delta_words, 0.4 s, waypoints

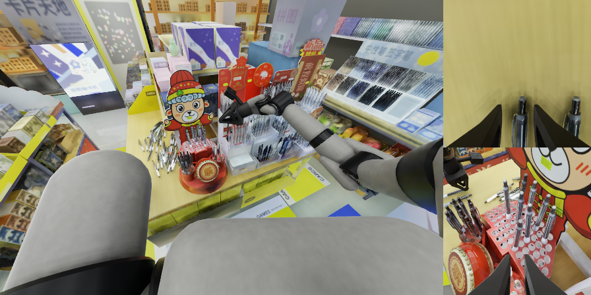R 6 345 515, -84 53 10, 13 1 99, 11. L -416 658 355, -6 99 13, 95 1 32, 25. Base. Camera 676, 1 71 71, 100 -2 0

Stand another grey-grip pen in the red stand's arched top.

R right 0 tipaway 0 open 1 L right 4 down 6 away 1 tipright 1 open 2 B500500500
